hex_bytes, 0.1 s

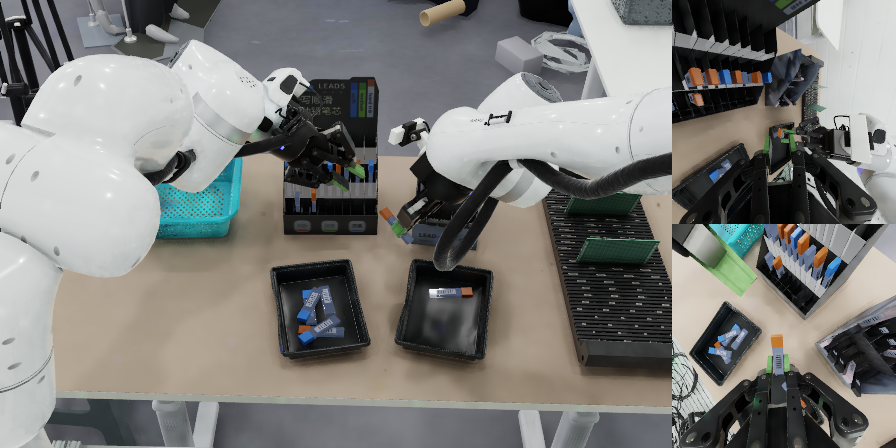R 113 858 932, -48 86 14, 61 22 76, 15. L 24 795 982, 74 67 7, 67 -74 -1, 27. Camera 968, 0 68 74, 100 0 0

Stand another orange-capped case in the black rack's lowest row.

85A81F81B85D836738FF9800800800800800800ABB
